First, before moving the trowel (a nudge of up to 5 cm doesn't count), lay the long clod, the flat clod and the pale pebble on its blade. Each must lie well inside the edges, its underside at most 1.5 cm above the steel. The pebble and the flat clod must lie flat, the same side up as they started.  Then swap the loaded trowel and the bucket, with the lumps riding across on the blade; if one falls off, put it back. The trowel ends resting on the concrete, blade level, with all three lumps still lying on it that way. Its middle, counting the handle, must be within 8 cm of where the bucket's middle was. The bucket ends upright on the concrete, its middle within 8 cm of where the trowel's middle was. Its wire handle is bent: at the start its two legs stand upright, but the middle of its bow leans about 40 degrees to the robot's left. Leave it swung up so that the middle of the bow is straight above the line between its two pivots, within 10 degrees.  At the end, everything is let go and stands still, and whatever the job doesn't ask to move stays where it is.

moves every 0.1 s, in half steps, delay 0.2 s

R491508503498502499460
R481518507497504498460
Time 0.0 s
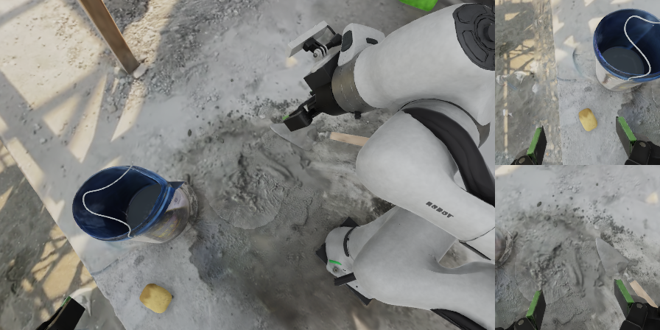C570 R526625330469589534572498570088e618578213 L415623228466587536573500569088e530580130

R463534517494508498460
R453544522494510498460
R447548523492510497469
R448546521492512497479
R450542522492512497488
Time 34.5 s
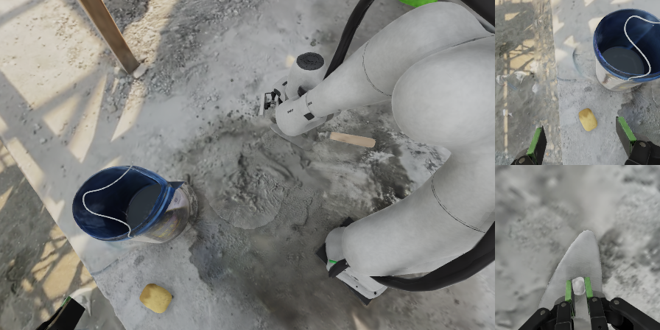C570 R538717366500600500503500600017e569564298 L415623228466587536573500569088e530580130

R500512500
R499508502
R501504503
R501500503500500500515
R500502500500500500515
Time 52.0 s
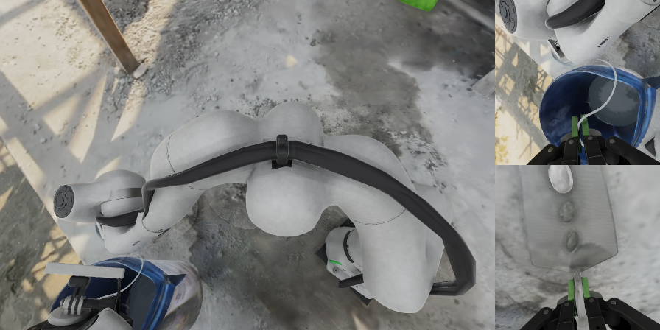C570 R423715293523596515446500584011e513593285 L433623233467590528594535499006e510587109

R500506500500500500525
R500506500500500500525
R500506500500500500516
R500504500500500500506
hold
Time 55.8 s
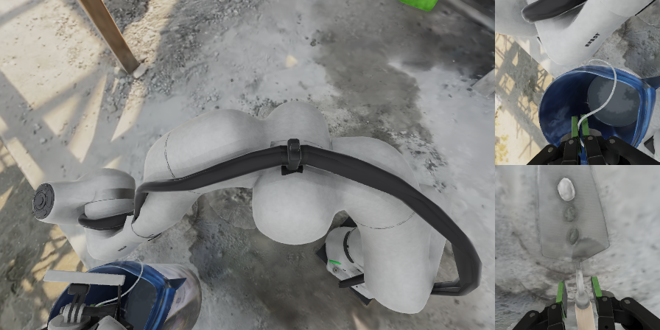C570 R419703290518598511446500584036e517586283 L434623229466590528594535500006e511591108

R507470500485500524500 L500502496
R513464506490500515500
R512464508496500507500
R512470508
R511478509
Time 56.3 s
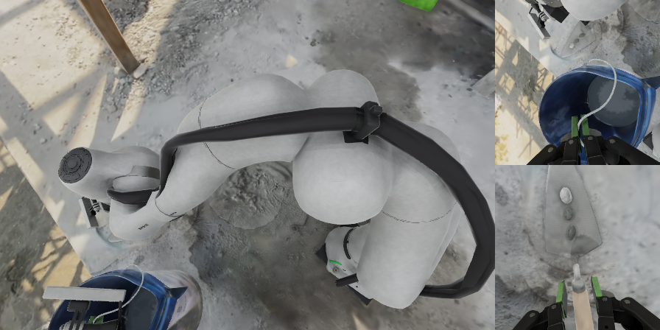C570 R421694292500600500446500584036e528576287 L434623227466590528594535500006e512594106

R508482505
R507484504
R505490503 Le489502495
R505492503 Le487502494
R505490503
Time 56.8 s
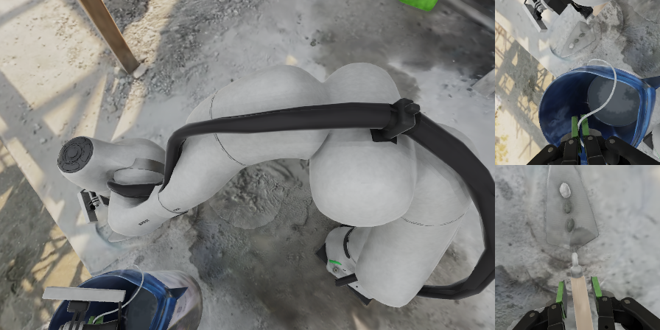C570 R424690294500600500446500584036e532573286 L434623226466590528594535499006e512595106

R506486506
R504486505
R503492502
hold
hold
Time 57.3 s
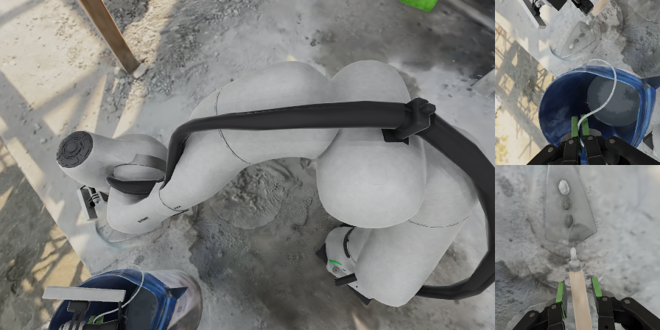C570 R425687295500600500446500584036e533571285 L434623227467590528594535499006e511595105

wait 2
R516496505500504500500
R533494512500508500500
R557488518500512500500
R565486518500514500500
R568486520500514500500
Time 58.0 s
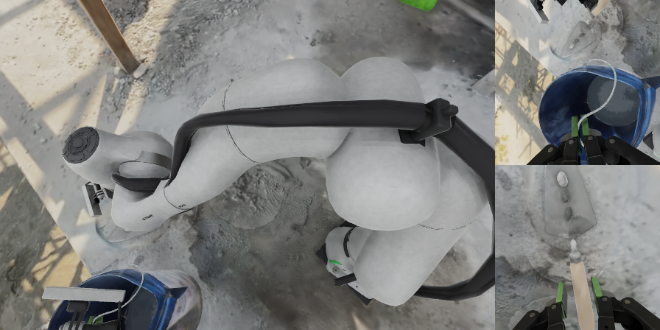C570 R431686297501600500451501587036e538568283 L434623227466590528594535499006e511595105

R566486519499514502500
R566488519499514502500
R568488520502514501500
R566488519502514501500
R566488519500514500500
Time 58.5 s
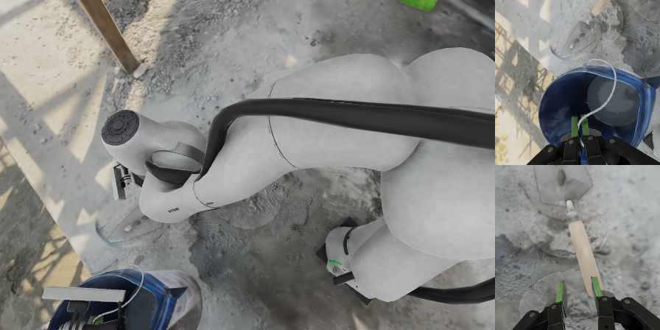C570 R449682303501600500463501593036e549560275 L434623227466590528594535499006e511595105

R568488520499514502500
R566488519499514502500 Le489502495
R568490520502514501500 Le487502494
R568490520502514501500
R566490519500514500500 L501500503
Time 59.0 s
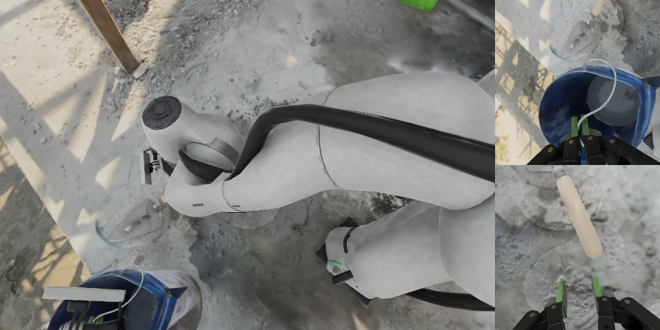C570 R466679308500600500476500597036e559555264 L434623226466590528594535499006e510595105

R566490519499516502500 L502500504
R566490519500516500500 L504500505
R569492518500514500500 L517502518502502501495
R569492518500514500500 L527502532503504499495
R568490520499514502500 L534502539503506499495
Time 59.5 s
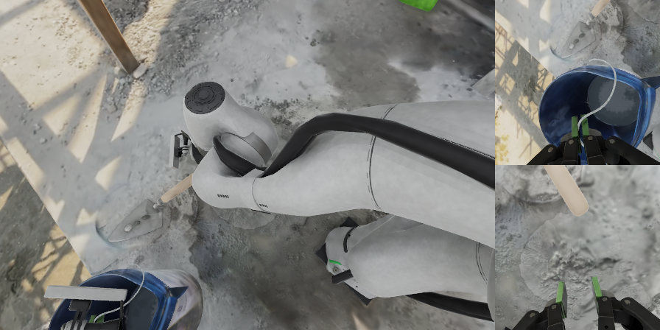C570 R484677314501600500490500600036e568553253 L435623227466590529593536499006e508594104

R568490520500514500500 L539500547503508499495
R567490517500514500500 L546500551503508499495
R567490517500514500500 L551500557504508500495
R567490517500514500500 L550500556504508500495
R569490518500514500500 L549500553504508500495
